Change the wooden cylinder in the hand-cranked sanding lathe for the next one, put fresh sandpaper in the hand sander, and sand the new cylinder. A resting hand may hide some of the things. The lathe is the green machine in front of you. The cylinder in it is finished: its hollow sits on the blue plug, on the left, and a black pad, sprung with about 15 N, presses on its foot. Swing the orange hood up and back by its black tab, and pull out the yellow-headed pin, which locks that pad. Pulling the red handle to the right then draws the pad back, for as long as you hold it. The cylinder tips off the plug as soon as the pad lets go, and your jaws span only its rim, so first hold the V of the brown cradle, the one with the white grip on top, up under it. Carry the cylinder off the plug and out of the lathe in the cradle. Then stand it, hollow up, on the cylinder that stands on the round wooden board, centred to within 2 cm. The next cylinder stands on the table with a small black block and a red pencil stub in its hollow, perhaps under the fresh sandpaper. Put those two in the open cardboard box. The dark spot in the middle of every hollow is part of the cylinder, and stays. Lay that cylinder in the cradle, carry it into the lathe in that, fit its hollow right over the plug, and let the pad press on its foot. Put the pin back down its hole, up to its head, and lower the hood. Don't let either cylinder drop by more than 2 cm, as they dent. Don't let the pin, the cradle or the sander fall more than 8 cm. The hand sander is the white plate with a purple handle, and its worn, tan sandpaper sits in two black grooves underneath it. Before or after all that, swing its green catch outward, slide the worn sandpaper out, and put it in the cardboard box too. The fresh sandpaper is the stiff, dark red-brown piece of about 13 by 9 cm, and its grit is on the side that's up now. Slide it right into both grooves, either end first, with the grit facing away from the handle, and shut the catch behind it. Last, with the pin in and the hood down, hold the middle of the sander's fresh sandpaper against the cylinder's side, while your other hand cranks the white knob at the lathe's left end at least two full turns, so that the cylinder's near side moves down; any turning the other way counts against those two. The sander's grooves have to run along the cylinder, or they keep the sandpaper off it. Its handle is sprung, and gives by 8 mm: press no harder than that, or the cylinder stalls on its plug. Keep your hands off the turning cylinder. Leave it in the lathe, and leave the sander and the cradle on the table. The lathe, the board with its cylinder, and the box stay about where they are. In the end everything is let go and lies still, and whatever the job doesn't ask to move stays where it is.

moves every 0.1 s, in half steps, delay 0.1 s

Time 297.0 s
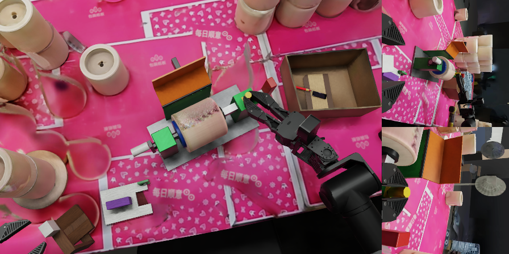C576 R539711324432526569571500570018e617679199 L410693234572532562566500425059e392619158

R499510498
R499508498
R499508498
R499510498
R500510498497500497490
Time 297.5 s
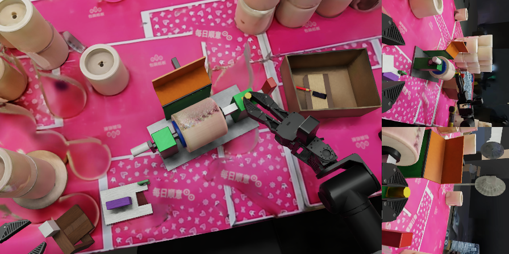C576 R539712324432525569571499570018e617679199 L410693234572532562566500425059e392619158

R501510496
R501510496
R501510496
R501510496
R501510496
R501510496
R501510496
R501510496
R501510496499500498528
R501510496499500498528
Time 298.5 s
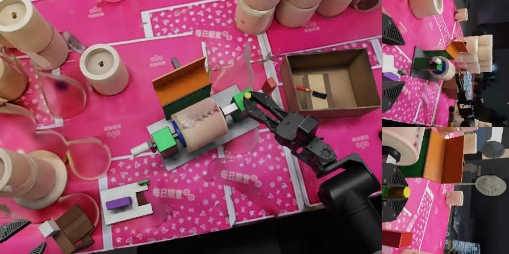C576 R539713324432527569571500570020e617679199 L410693234572532562566500425059e392619158

R501506496500498500525
R500502498500498500510
hold
hold
hold
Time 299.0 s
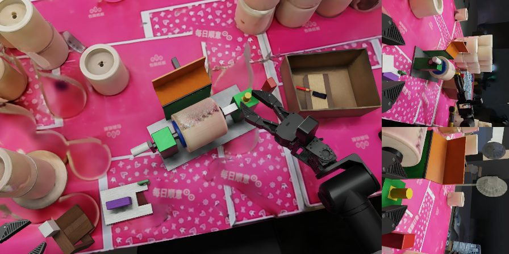C576 R539713324432527568571500571044e617678199 L410693234572532562566500425059e392619158

hold
R506496493
R509488486
R508462473500500500507
R504438464502500500507
R490420465502500500512
R476416470500500500509
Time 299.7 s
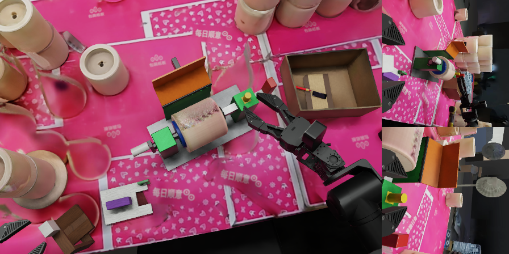C576 R540704317432528568571500570052e620675195 L410693234572532562566500425059e392619158

R476428480502500500508
R482448488504500501505
R491476494
R496488499
hold
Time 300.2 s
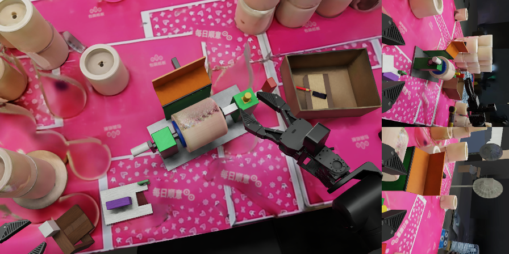C576 R536694314432527568571500570060e622673193 L410693234572532562566500425059e392619158

R500496500
R500496500
R500496500
R500494500
R500494502
R500496502
R500496502
R500496502
R500496502
R500496502
R500496502
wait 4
R496500499e500500502
R480500497499496504500e496506509
R456500496498492508500e490514518
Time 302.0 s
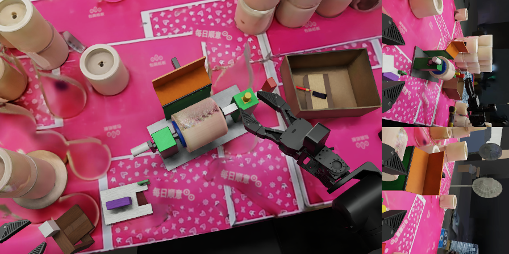C576 R535693314432526568571500571060e621674194 L410693234572532562566500425059e392619158

R432500492495490511500e483522529
R411498487494486515500e477526538
R391496483494482517500e473530547
R372492474494478517500e466532556
R356488464496474518500e463532563
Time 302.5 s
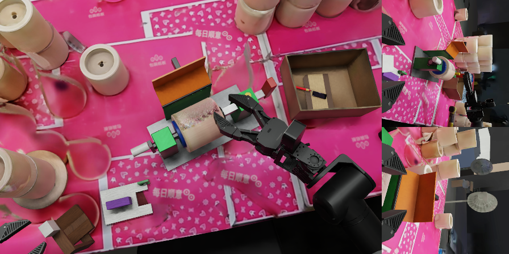C576 R515693311422521559561511578060e617679202 L410693234572532562566500425059e392619158

R347488452494472515500e459528571
R342486438495468513500e456524576
R340484422498464510500e454520582
R345490408499462506500e453512586
R353498398500460502500e453506588
